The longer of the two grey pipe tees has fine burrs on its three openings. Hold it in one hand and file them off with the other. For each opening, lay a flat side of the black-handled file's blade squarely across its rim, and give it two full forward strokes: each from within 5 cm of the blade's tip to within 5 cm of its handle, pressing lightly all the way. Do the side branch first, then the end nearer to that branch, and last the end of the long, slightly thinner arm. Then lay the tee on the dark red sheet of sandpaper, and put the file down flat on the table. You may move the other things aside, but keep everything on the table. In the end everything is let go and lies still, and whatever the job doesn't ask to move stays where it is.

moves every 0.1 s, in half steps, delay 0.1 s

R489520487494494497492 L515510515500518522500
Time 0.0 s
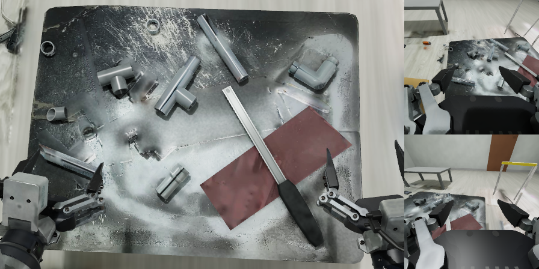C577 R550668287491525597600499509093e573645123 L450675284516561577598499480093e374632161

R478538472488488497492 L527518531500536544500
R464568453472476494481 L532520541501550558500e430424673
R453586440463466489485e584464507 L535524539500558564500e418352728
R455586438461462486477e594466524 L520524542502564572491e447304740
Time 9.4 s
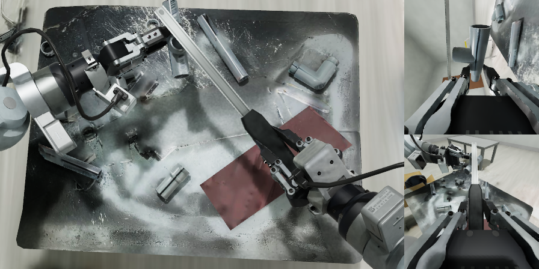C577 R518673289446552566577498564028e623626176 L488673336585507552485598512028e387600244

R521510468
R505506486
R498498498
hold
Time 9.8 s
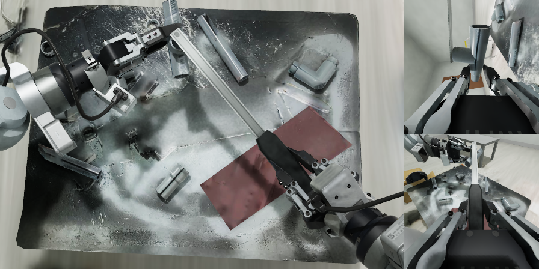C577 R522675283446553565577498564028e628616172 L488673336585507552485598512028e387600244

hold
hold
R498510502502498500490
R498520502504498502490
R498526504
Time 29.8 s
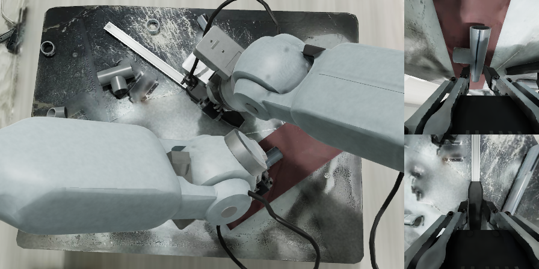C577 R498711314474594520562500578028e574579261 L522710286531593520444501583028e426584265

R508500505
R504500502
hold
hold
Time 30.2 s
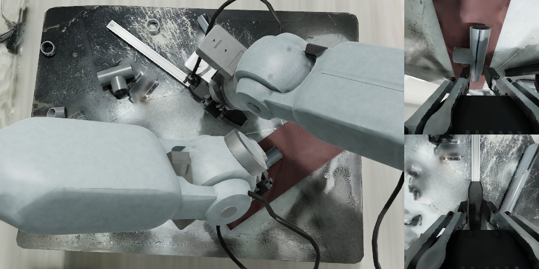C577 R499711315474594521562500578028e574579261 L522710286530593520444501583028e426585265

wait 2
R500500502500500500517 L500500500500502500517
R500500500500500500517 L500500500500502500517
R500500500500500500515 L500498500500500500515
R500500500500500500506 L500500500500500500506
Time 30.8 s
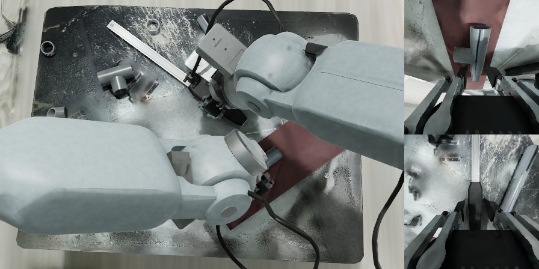C577 R499711315474594521562500578041e573578261 L522710286530593520444501583040e426585265

hold
hold
hold
hold
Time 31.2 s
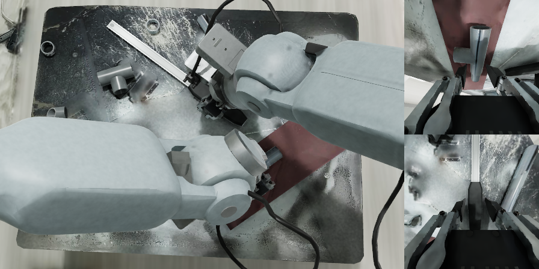C577 R499711315474594521562500578044e574578261 L522710286530593520444501583043e425584265

R502474498 L498474500
R504448496 L494448497
R506414497500500500507 L494412495500500500507
R507394493500500500507 L495394491500500500507
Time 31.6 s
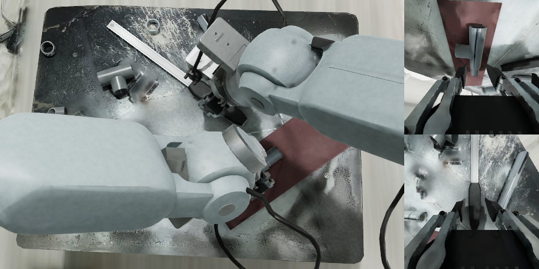C577 R499704314474594521562500578044e575573260 L521703286530593519444501583044e423580264

R504404496502500500517e510418483 L499404494502502498517
R503426494502498500514e495424486 L499426492500502500514
R505466494500498498509 L497464494498500500510
R502490496 L502486500e502482498
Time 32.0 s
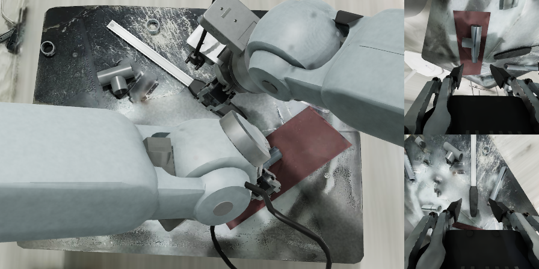C577 R500687314474594522563499578060e578560256 L520686285530594519444501583060e419569262

R502502496 Le506490501
R502502496
hold
hold
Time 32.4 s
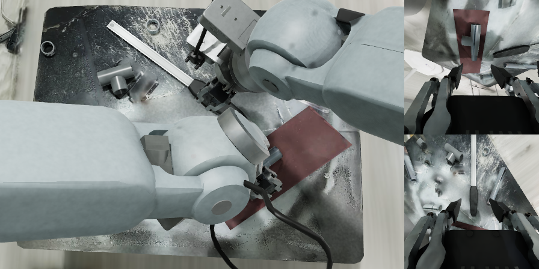C577 R500687314474594521563499578062e578558256 L520685285530593519444501583062e419567262

hold
hold
hold
hold
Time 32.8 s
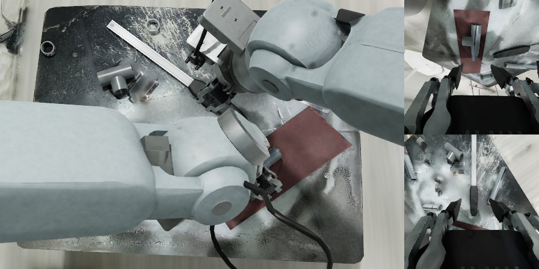C577 R501687314474594521563499578062e578558256 L520685285530593519444501583062e419567262

hold
hold
hold
hold
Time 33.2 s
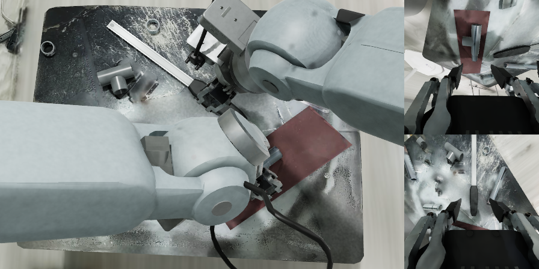C577 R501687313474594521563499578062e578558256 L520685285530593519444501583062e419567262

hold
hold
hold
hold
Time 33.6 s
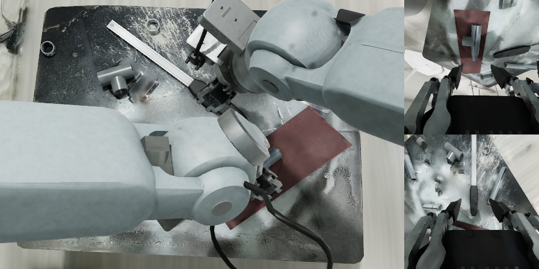C577 R501687313474594521563499578062e578558256 L520685285530593519444501583062e419567262

done
